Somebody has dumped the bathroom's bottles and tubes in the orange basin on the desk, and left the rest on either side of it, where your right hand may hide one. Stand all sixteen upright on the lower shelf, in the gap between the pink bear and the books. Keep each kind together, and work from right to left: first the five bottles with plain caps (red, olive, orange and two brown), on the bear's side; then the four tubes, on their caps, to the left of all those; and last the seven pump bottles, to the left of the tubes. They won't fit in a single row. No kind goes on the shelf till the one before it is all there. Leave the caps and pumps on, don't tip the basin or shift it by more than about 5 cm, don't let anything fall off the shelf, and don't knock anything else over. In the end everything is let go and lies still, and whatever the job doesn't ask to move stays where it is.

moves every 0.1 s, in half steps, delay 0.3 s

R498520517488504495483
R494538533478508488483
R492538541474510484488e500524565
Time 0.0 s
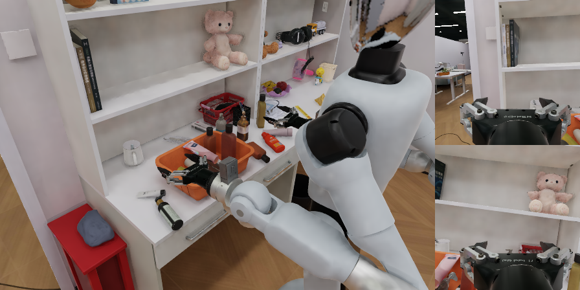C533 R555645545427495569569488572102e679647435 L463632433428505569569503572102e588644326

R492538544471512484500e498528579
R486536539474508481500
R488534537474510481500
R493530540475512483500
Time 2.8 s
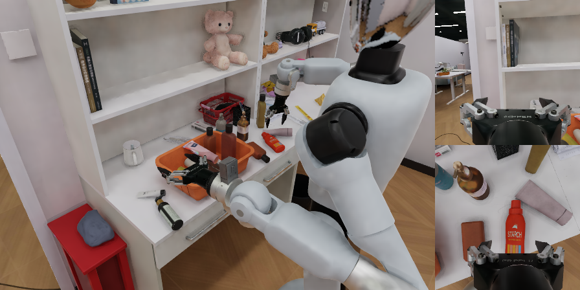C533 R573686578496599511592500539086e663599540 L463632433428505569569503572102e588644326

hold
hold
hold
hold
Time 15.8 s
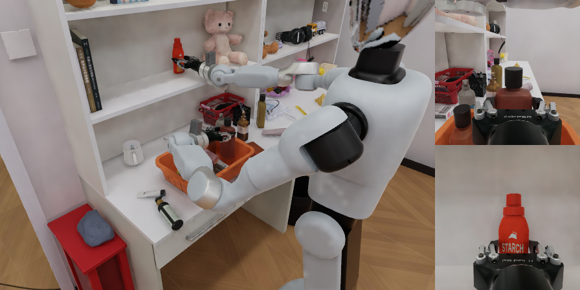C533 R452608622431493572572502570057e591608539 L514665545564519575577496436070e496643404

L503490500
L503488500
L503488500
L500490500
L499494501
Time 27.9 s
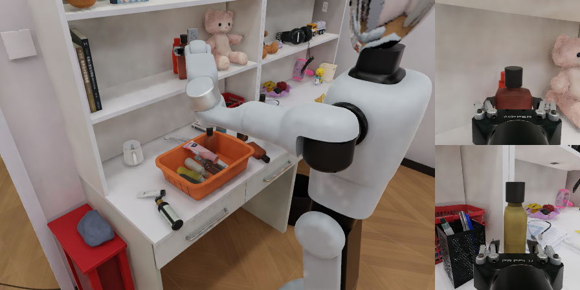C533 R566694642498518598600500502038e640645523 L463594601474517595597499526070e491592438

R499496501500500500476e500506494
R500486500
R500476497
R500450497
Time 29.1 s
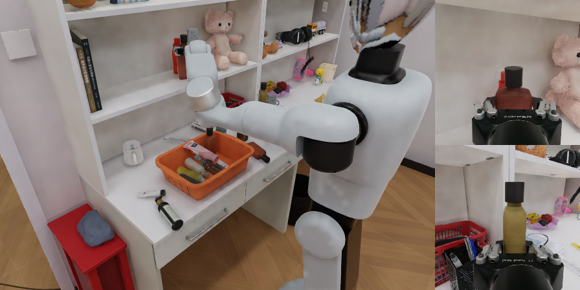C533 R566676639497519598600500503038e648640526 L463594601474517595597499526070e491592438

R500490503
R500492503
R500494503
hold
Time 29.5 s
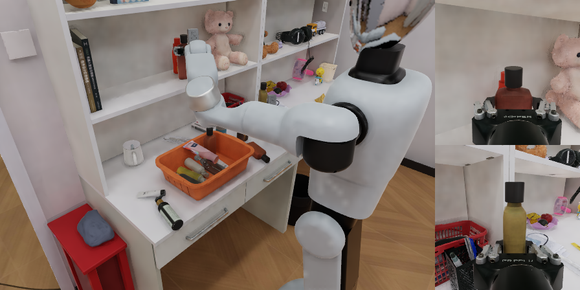C533 R566676639498519598600500503038e648641525 L463594601474517595597499526070e491592438

hold
hold
hold
R489480479500494500490 L500502500500500500526
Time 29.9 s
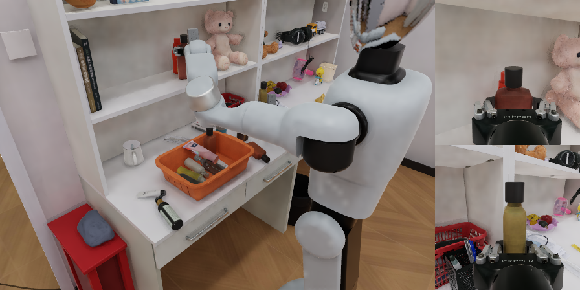C533 R566675639498519598600500502038e649640525 L463594601474517595597499526070e491592438

R478460461499490499490 L500502500500500500526
R479458464500490500490 L503500500501500499522
R477456466500490500490 L511488483501500499507
R476454461499490499490 L518486465
R465444458500488500490 L522486458
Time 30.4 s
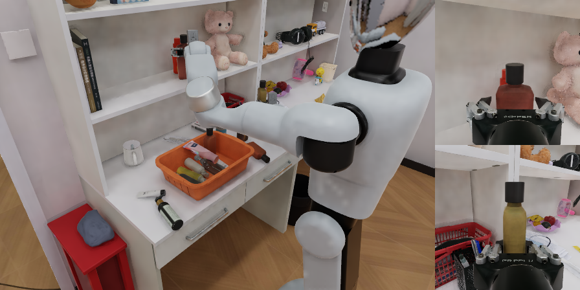C533 R562669634492519598600499508038e652639525 L462595600474518595596499527094e490592437

R478462474501492501490 L526490478
R479464475500492500490 L528488466e471498463
R474458469499490499490 L529488445e462500444
R463442461501488501490e508496500 L528484431
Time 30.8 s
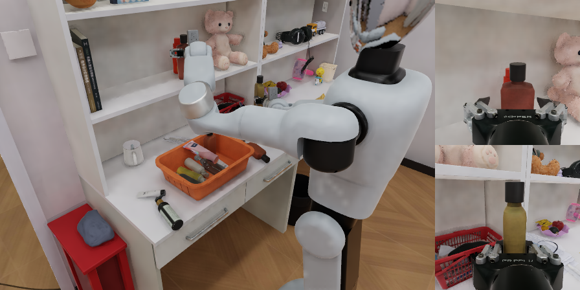C533 R557661627486519597599499515038e655636526 L463594593473518595596499528094e485594430

R476458476501492501490e504502498 L535488462
R476462476500492503490 L537488463
R469460469499490501490 L531486445
R460444464501486501490 L528484431
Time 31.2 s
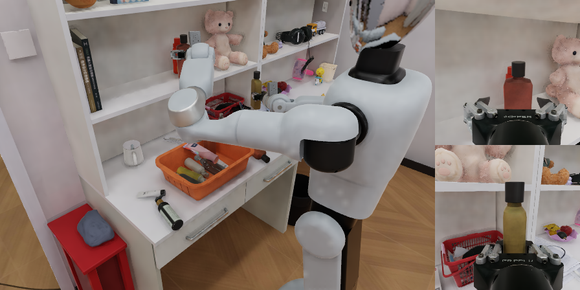C533 R552653621480520596598498521038e656635527 L466593582473518595596499528094e479595420

R475456480501492501490 L529486459
R475458480501492501490 L531500463498502496500
R468452473500490500490 L527514449494498492500e486494462
R457440467500486503490 L528516439493498493500e482492454
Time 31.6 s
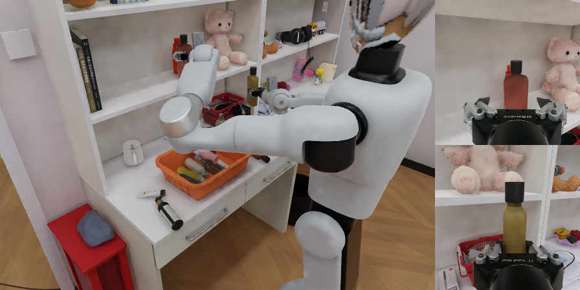C533 R545646615472520594596498528038e656634528 L469592572473518595596499528094e475597412

R472456480500492503490 L524502465
R474458481501492501490 L524518476493500493480
R466454475501490501490 L520538469487496485480
R455440467502486504490e483504504 L519544461484494482485e494488486
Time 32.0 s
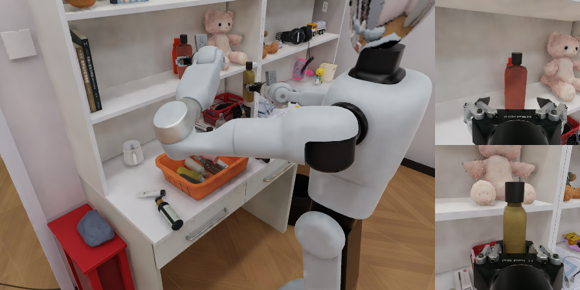C533 R539638610466520592594499535038e655632529 L472595562472524593595496530094e473597406

R471460479500490503490e486506501 L516520477491496489500e494474489
R472460480500492503490 L513520482493496493500
R463454475500490500490 L513538477487496488500
R453440468500486503490 L516550471482494484500
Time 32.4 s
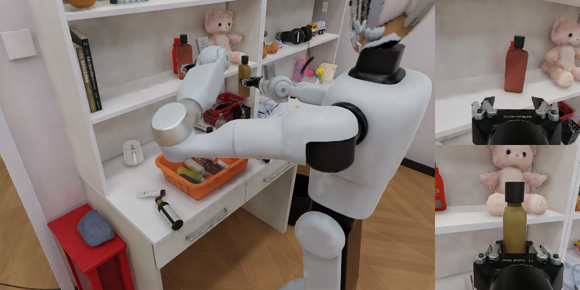C533 R532629605459520589591499542038e653632530 L474603556471536589593489534076e472596404

R469458480502490504490 L509524484491496492500e496476496
R469460483502492504490 L515524487491498492500e496470499
R459454479501490501490 L512538478485494487500
R449442473500486503490e473476524 L513548474484492485500
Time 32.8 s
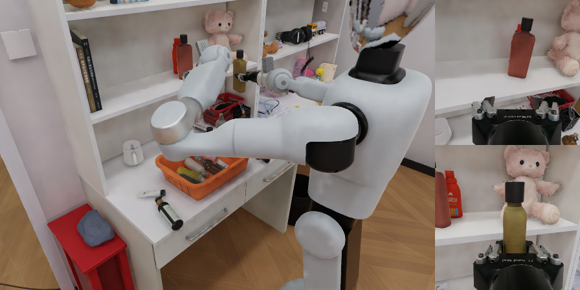C533 R525621600452519586587499549038e649632532 L476612552471547584591485539076e472595403

R468460482500490503490e488472522 L511526488491496492500
R470460489501492501490 L511528488490498491500e499478501
R457456488501490501490 L513540482487494485500e499474504
R444444487501486501490 L506546476484492485500
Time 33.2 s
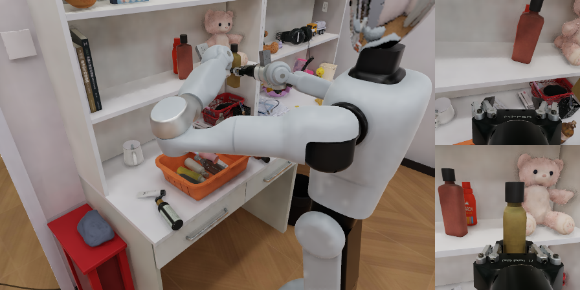C533 R518613596446519582584500555038e644629535 L478620547472557577587482545076e471592403

R466466493501492501490e483468522 L506528487490496491500
R464474513500496503490e478466524 L508530488490496491500
R452478529500496500490 L513546480484494485500
R446472532500494500490 L512552478482492484500e503486511
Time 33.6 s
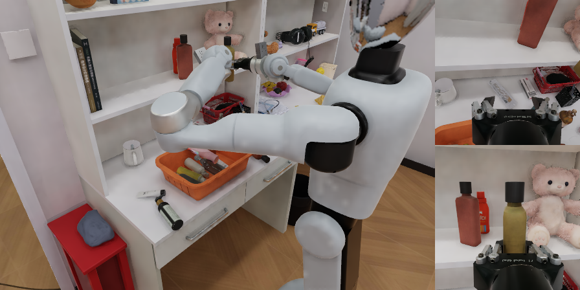C533 R509605593440518578579501561038e639626538 L479628543475567570584478550076e471589404

R449484541 L510548480484492485500e503484511
R453492555e461472516 L508546480484492488500
R455500562e458470516 L509548478482492487500
R474496541 L508530488490496491500
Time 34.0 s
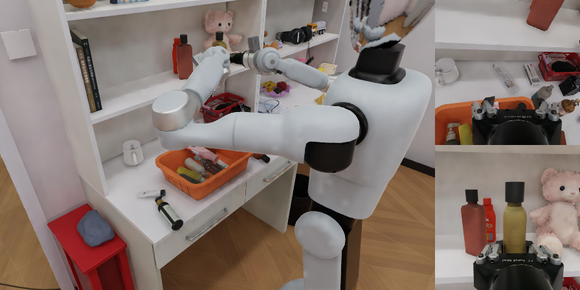C533 R499601599437518575577500564038e633621541 L482638538480577560578476557076e472589406

R472498540 L505530488490496491500
R458496549 L512542481485494487500
R453496560e451472509 L512552478482492484500
R474496541e472474510 L506532487490494491500
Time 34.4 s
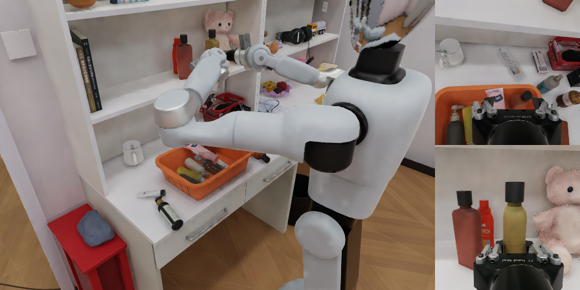C533 R492602608437518575577500564038e626617543 L483646535484584552574476563076e473589408

R474498541 L505530488490494491500
R458498549 L512538484485494487500
R452498559 L510548480484492485500
R472496540 L505530488491494492500
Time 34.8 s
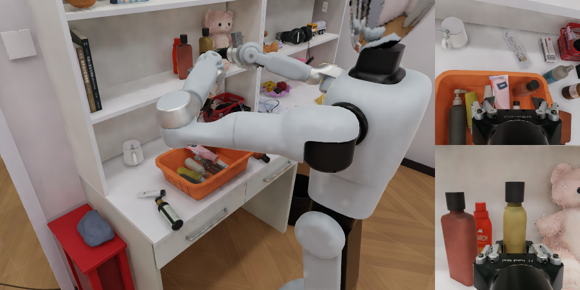C533 R485602617437518575577500564038e618614544 L484654531489590542569476569076e474591410

R475502539 L505528488491496492500
R464504546 L511530485488496489500
R467506543 L506530487490496491500
R475504539 L505524491493496493500
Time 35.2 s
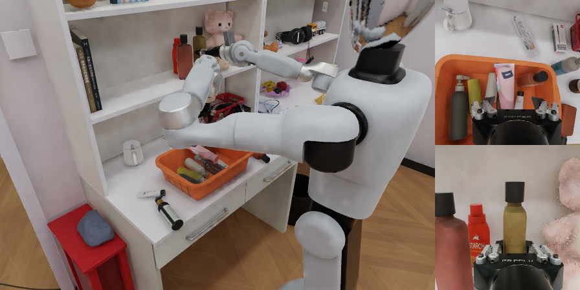C533 R477602626437518575577500564038e610611544 L486661527495594534564477573076e475593412

R476504535 L507520493493496493500
R481502526 L508516494494496495500
R484502521 L504508498
R485500519 L503502500
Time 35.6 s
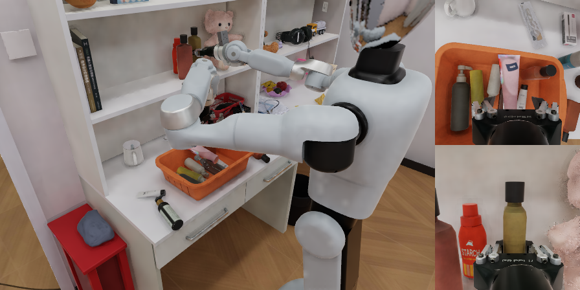C533 R471604633437518576577500564038e603609543 L487667524500596527560479577076e476594414

R487500515 L504500501
R492498509 L504498501
R495500506 L504498501
R493500507 L504498501
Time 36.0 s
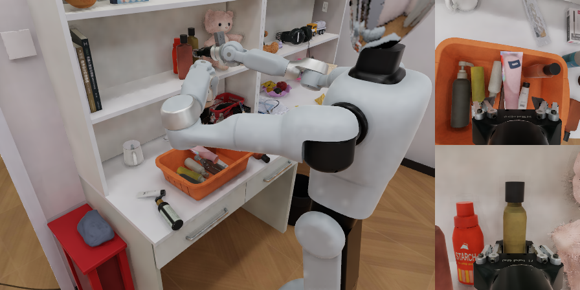C533 R468606637437519576577500564038e598607542 L487668524500597526559479578076e476595415

R492502506 L504498501
R496504504 L504498501
R496506502 L503498503
R497506500 Le503510503
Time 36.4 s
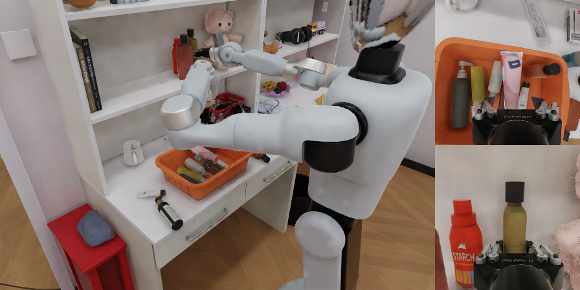C533 R467607638437519576577500564038e597607542 L487668524500597526559479578076e476595415

R499504499 Le501510501
R499504499
R499504499
R499504499
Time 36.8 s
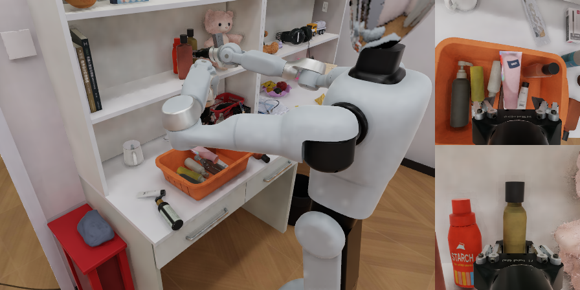C533 R467607639437518576577500564038e596607542 L488668524501597526559479578076e476595415

R499504499
R499504499
R499504499
R499504499
R499504499
R499504499
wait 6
R500502500500500500526
R500502500500500500526
R501500501500500500522
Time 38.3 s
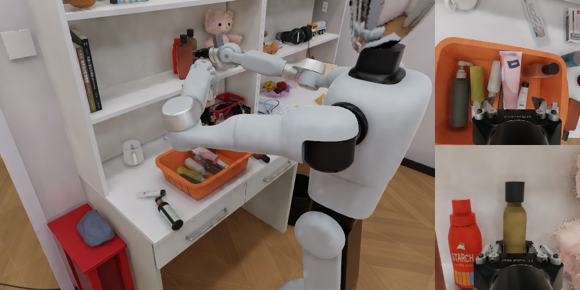C533 R467607639437518576577500564038e596607541 L487668524500597526559479578076e476596415

R504496504501502501506
R504494504
R503496503
R501496501
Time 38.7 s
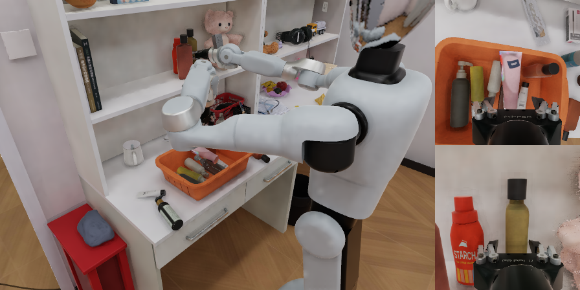C533 R466608638437518576577500564062e596607541 L487668524500597526559479578076e476596415

R520494481
R539492457
R544492443
R542492436
R541490437
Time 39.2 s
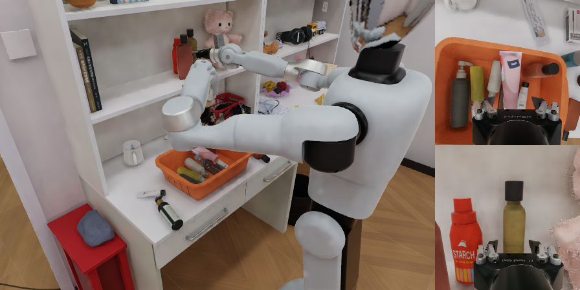C533 R471608635438518577578500562062e601609542 L487668524500597526559479578076e476596415

R542490439
R544490437
R544492437
R525496461
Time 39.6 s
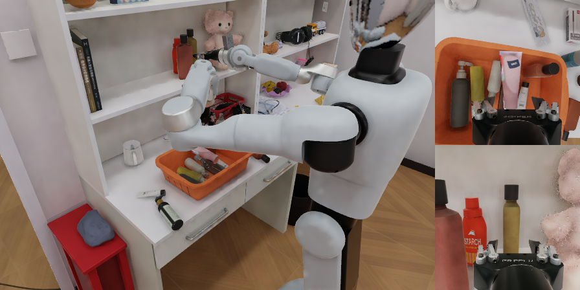C533 R480606624438518577578500563062e613614544 L487668524500597526559479578076e476596415

R525494461
R539494451
R545492441
R526496459
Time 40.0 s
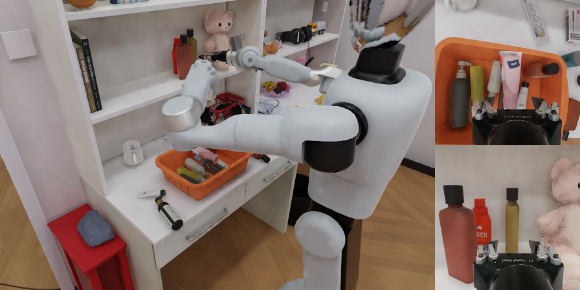C533 R487605615438517577578500563062e622616544 L487668524500597526559479578076e476596415

R528496460
R539496451
R545492441e550490499
R528494460e533486503
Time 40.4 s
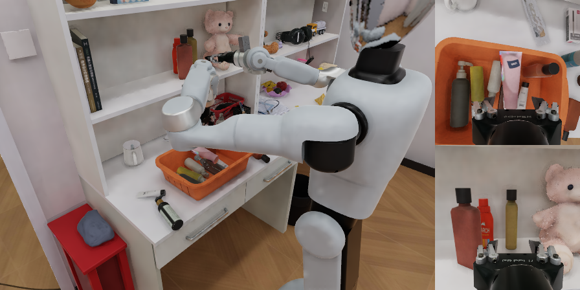C533 R495604606438517576578500563062e630617543 L487668524500597526559479578076e476596415

R528512466496498496528
R538528461490500493528
R546532453490502493519
R542540454488502492505
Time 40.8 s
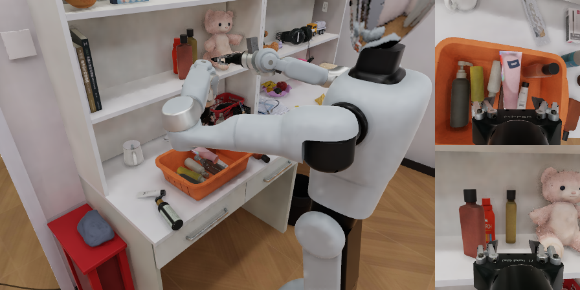C533 R502604597438519576577501563070e637616543 L487668524500597526559479578076e476596415

R541548458487500491500
R541550464488502489500e532486497
R525530479493502493500e520484502
R520532478493500493500
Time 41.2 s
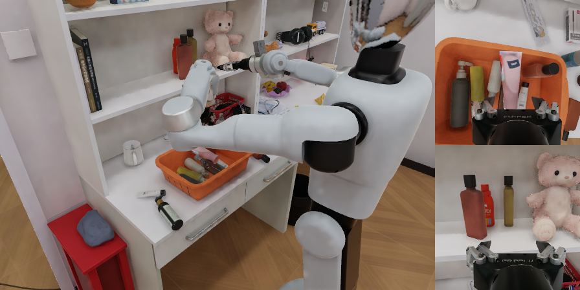C533 R511612589440530574578502562089e643615542 L487668524500597526559479578076e476596415

R531546474487502491500
R537560469484502488500
R522534482490502493500
R523534483491502492500
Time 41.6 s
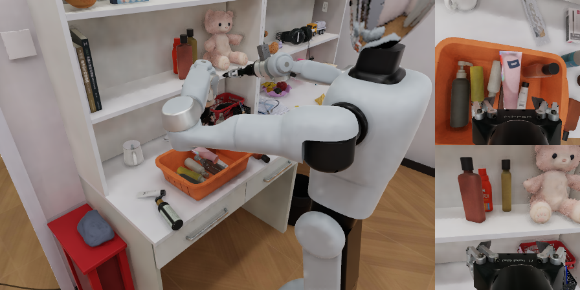C533 R517621584443539573579502561089e648614542 L487668524500597526559479578076e476596415

R530550479487502491500e517486499
R536562473484502488500e520484499
R523536486491502492500
R520534483493502493500
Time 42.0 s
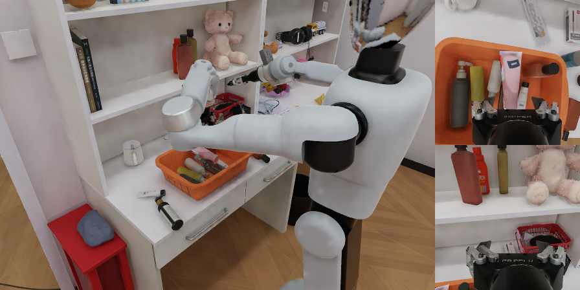C533 R522630579447549569580503560089e651613541 L487668524500597526559479578076e476596415

R529552477487504491500
R534566472482504487500
R522538485490502493500
R522538485490502493500e511484502
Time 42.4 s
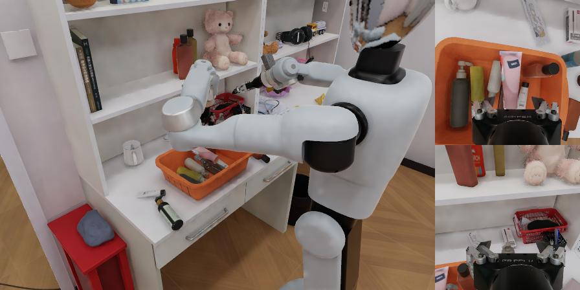C533 R528640575452558566582502558089e654611541 L487668524500597526559479578076e476596415

R530552479485504489500e511482502
R534560477485504487500
R521536486491502492500
R522538485491502492500
